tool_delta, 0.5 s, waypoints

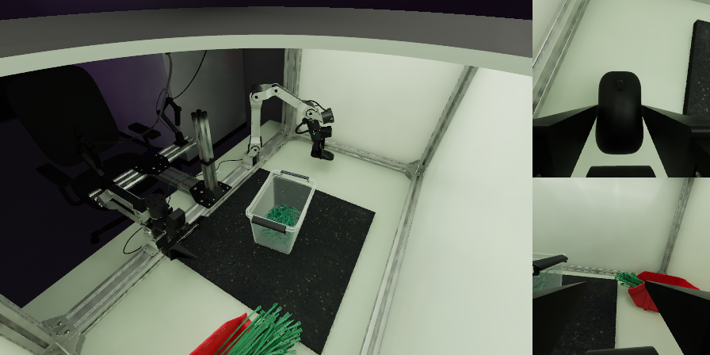R -179 643 447, 86 6 -50, -50 -11 -86, 88. L 278 735 1059, 35 93 -11, -29 0 -96, 64. Camera 820, 0 64 76, 100 0 0

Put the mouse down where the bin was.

L653575608497501507459
